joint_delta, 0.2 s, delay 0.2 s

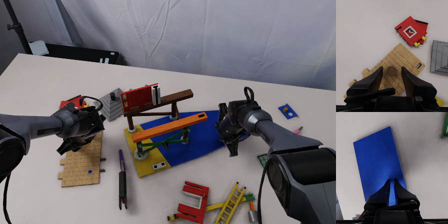R joints 18 127 -85 2 38 88, 457 -157 24, 28 9 -96, -91 -29 -29, 9. L joints -19 114 -59 44 44 -111, 367 290 38, 25 44 -86, 86 -51 -1, 47. Camera -16 -55 734, 60 10 -79, 16 -99 0

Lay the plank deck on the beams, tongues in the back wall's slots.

R500512500507507501499 L507511509512478483501
